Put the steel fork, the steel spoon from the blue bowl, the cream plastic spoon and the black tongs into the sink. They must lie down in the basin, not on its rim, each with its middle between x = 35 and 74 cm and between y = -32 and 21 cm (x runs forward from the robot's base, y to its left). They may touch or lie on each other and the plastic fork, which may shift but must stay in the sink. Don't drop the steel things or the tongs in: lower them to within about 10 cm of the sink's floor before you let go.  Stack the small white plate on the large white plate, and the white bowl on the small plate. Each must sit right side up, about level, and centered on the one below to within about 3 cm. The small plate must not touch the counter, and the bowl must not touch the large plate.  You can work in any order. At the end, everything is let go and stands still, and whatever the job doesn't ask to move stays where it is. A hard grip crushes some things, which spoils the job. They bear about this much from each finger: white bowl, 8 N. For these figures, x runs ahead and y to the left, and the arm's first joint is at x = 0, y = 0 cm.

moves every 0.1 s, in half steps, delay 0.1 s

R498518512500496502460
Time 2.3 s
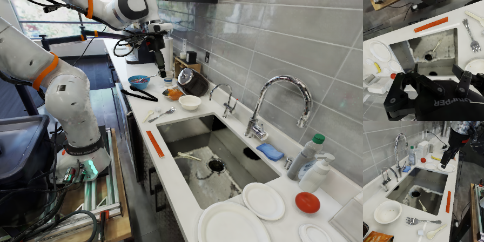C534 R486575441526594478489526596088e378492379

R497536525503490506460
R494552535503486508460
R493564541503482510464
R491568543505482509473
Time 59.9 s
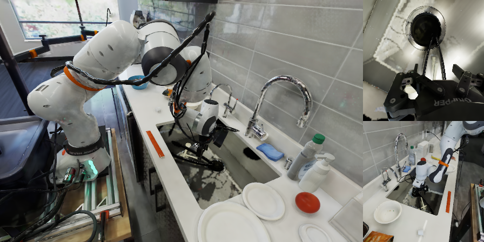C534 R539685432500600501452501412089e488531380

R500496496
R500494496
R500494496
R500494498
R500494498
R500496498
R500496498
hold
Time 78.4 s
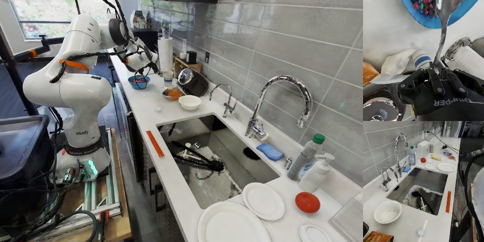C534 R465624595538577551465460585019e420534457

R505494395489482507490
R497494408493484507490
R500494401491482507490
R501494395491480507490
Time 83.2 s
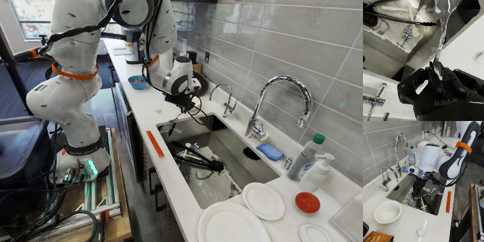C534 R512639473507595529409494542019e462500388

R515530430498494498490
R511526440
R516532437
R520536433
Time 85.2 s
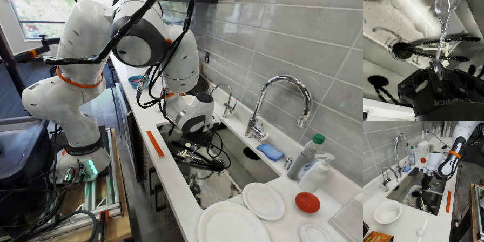C534 R533665429506596527409494541019e477516366

R528534452503496496490
R530538448501496496490
R525530459501496496490
R528534452
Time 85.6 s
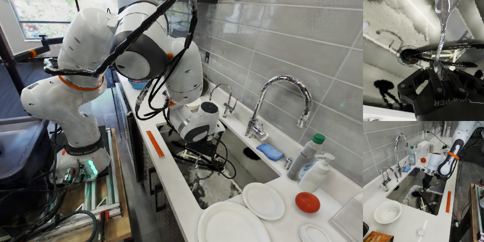C534 R538670421507596528409494542019e479522361

R530538448
R523530457
R524534453
R525534455
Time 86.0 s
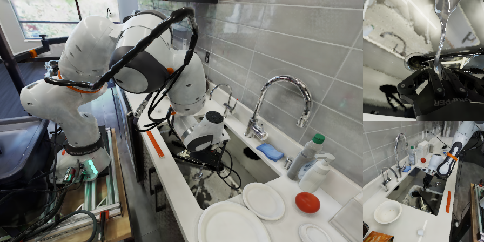C534 R543675413507596528409494542019e481527356

R523532457
R518536467
R510538481
R505536491
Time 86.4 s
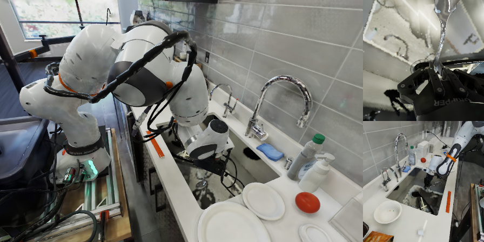C534 R546681407507596528409494542019e482532352

R502532498
R502524500500494498490
R502520500500494496490
R502518498498494496490
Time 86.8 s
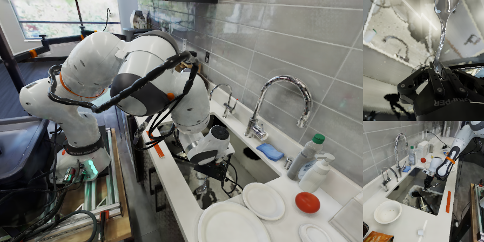C534 R547685406507595529409494542019e483536350

R500514500498496496490
R498512502
R499512504500496496490
R499508506500496496514
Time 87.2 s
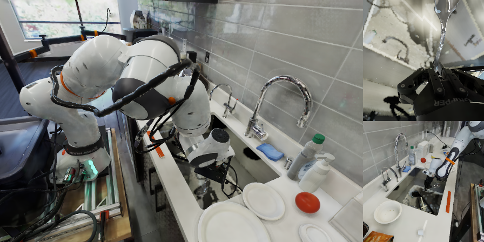C534 R547688405506596529409493542019e484538350

R499504506500496496515
R499500506500494496514
R499498506500494496507
R497498506500494496500
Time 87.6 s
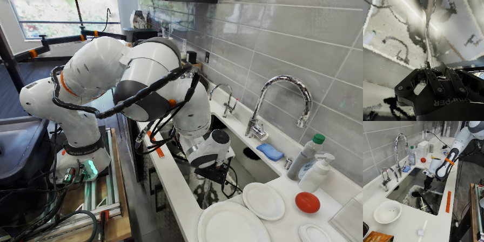C534 R547688405506595529409493542033e484539350

R495498507500496496500
R495498507
R497498504
R496496502
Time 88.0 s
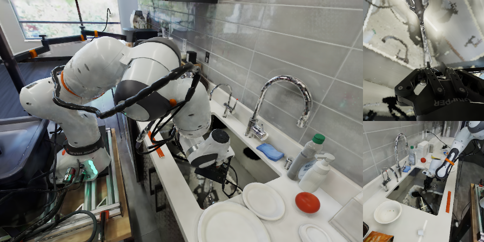C534 R547689406507596529409494540033e484539351

R496496500
R496496499
R496496497
R496496497
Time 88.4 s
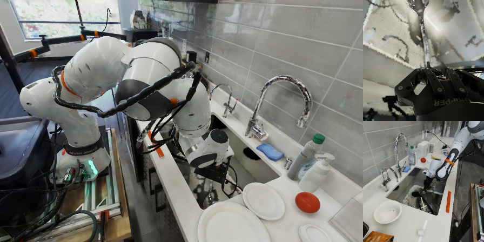C534 R547689406508595529408495540033e485539351

R498494498
R498494498
R500494498
R500494498
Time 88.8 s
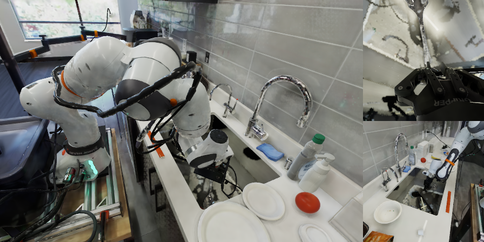C534 R547689406508595529408495540033e485539351

R500496498
hold
hold
hold
